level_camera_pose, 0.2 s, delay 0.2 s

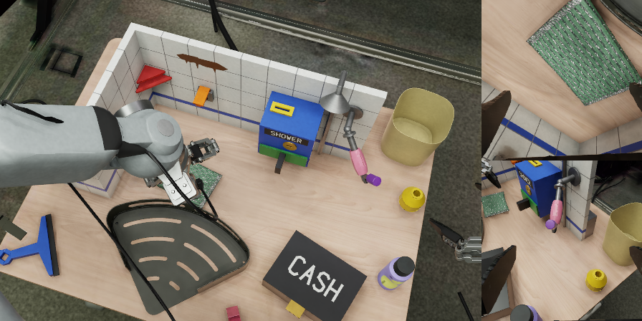R 329 742 280, -51 50 70, 81 0 59, 100. L -105 920 424, 8 94 34, -89 22 -39, 100. Camera 994, 0 90 43, 100 0 0
R582685320449550570581500559100 L474730356508594534411522461100

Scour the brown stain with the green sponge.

L472731356501600507437506422100
